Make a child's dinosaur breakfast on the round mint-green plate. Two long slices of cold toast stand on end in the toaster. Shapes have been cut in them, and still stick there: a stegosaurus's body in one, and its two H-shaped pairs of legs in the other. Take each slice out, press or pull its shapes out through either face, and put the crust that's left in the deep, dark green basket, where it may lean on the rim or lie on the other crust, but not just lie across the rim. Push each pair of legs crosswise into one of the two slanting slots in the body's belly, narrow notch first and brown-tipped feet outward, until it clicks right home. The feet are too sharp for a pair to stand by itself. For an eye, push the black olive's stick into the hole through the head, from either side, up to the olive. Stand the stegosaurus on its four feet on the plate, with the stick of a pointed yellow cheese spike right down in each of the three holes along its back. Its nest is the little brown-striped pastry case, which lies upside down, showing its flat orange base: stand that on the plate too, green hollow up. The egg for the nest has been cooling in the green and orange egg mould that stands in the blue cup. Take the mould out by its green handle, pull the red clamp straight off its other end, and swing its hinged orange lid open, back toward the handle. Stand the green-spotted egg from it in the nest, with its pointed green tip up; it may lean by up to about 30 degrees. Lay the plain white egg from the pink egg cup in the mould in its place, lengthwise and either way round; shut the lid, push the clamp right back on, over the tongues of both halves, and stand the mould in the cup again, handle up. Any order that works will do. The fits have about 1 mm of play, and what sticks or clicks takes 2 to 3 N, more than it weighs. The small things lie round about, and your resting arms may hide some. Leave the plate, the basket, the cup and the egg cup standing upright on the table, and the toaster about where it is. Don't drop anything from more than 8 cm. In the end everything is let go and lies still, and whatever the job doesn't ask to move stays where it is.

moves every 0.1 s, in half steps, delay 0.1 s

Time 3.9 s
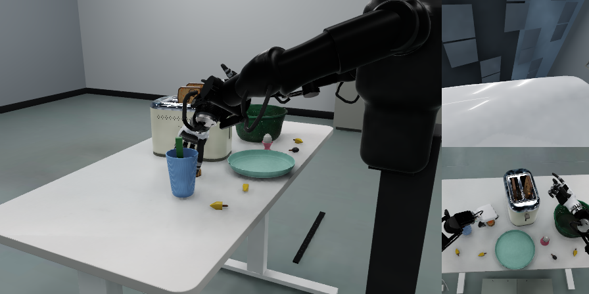C518 R494549608431429483432555549094e612545597 L485604529508600501486500599060e525528450

L497508504
L500510500500500500487
L501512497497502499487
L501514497497502499495
L500512500
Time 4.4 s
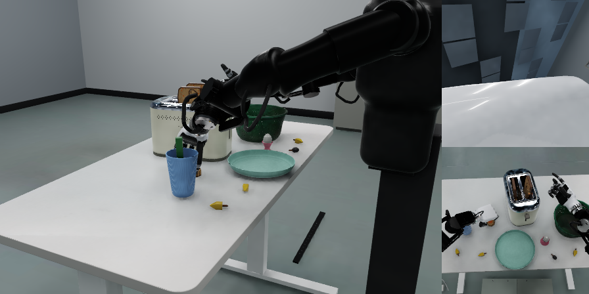C518 R494549608431429483432555549094e612545597 L484606530507600501486500599047e525529452

L501508502500500500460
L502504499500500500460
L501504497500500500463
L501504497500500500463
L501504497500500500463
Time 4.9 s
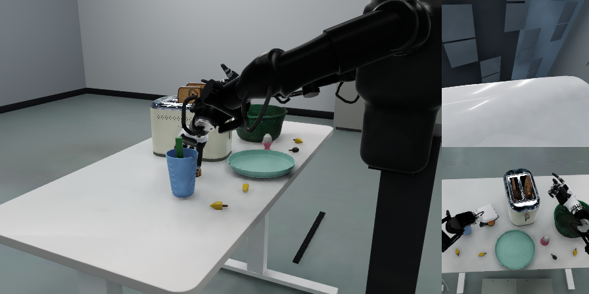C518 R494549608431429483432555549094e612545597 L484607530507600502487499599040e525529452

L501504497
L501504497
L501504497
L501502497
L501502497
L501504497
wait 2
R507502496497498499500 L499480498
R513502491 L499458498
R521506489495496498500 L499436503501498497490
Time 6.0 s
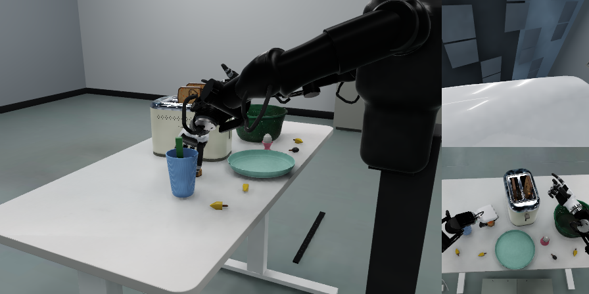C518 R495549607431429483431555547094e613545597 L484605529508600501487500599040e525528451

R527506486493496499500 L502428504502496495490
R534506482493494499492 L512412510508490485490
R537504476493492499492 L521400514510486476490
R540504472493492499489 L526392523514484475490
R540502470494490501493 L531386533517482473490
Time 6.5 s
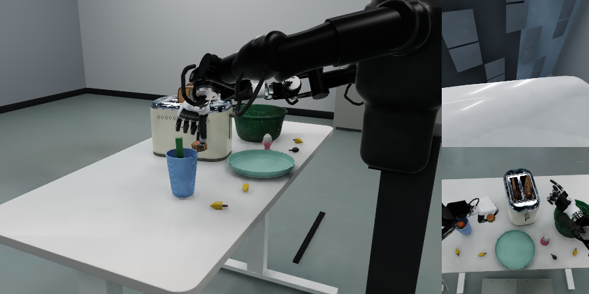C518 R502550602432429483429558540086e621547600 L489585532522597508478497597040e523520446

R539500463496486500488 L539392543518482470490
R540496461495486498491 L542400550517484468490
R538496460495484496489 L550410564516486467490
R536498461497484495493 L555420575516488467490
R532498463497486495493 L563436584513486464490
